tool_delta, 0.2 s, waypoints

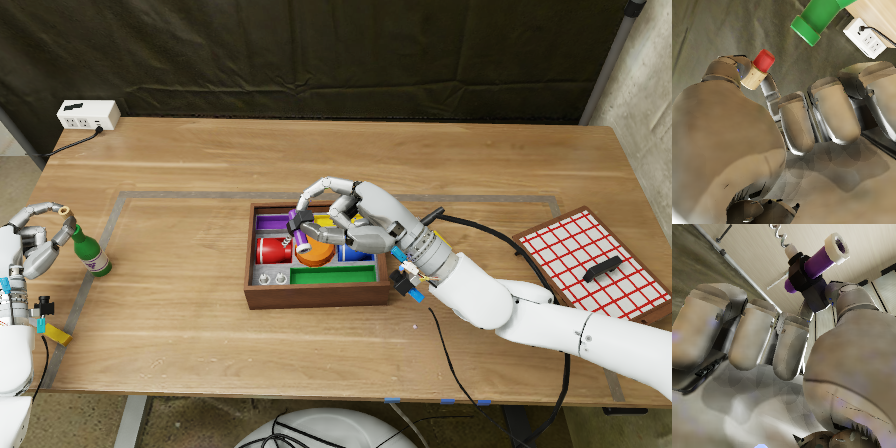R -44 529 400, -97 5 -24, 25 19 -95, 12, tips -59 -154 224, -57 -175 225, -31 -147 129, -10 -149 125, 9 -156 118. L -479 696 534, 63 15 76, -75 -10 65, 13, tips -47 154 215, -48 180 218, -20 149 122, 1 151 118, 20 157 110. Camera 889, 0 80 59, 100 0 0

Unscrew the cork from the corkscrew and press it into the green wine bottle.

R499500500500500500488t500500500m500500500l500500500 L504510496495498495487t500499500i500499500m500500500
